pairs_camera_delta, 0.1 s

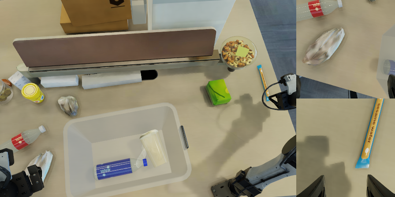R 553 -9 929, -21 -13 97, 94 -30 17, 47. L -362 224 610, -17 -4 98, 94 -32 15, 98. Camera 951, 0 -39 -92

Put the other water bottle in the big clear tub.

R: position x=+1 y=-3 z=-15 rotation rx=+2.1 ry=+0.6 rz=-0.7 grip=+1 | L: position x=+0 y=+0 z=+0
